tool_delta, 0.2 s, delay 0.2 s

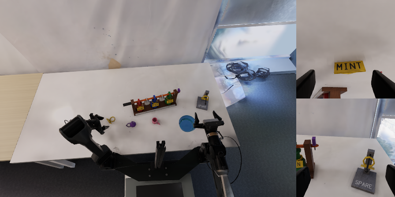R 313 829 387, -5 16 99, 99 -9 6, 99. L -327 986 402, 44 81 40, -59 -8 81, 72. Camera 1031, -2 86 52, 100 3 0

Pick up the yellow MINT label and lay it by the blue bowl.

L501504506503493489499
